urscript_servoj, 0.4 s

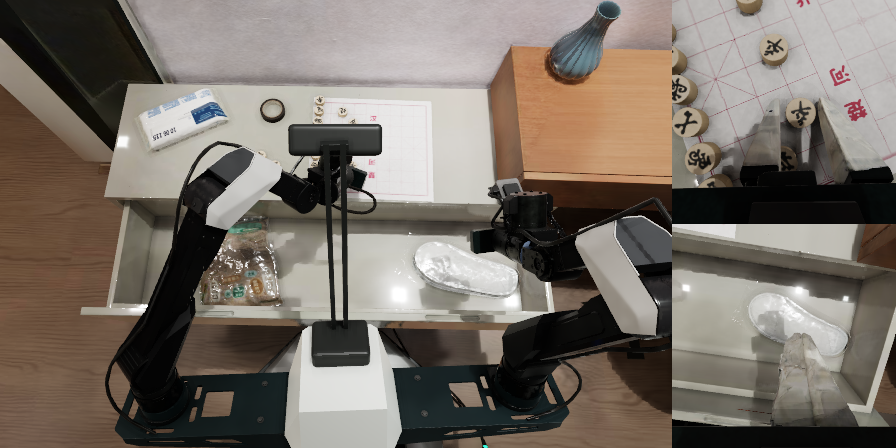R joints 6 61 -10 -23 -4 -3, 236 -318 371, 48 4 -88, 9 -100 0, 0. L joints -47 128 -83 -30 27 7, 435 -44 301, 64 -32 -70, -45 -90 0, 34. Camera -27 -2 1230, 32 0 -95, -4 -100 -1
servoj([0.0969, 1.0714, -0.1819, -0.4011, -0.0614, -0.0440]) # right
rq_move(255) # right
servoj([-0.8256, 2.2276, -1.4545, -0.5217, 0.4724, 0.1257]) # left
rq_move(170) # left

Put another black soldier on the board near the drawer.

servoj([-0.8357, 2.1407, -1.4368, -0.4396, 0.4995, 0.1008]) # left
rq_move(152) # left
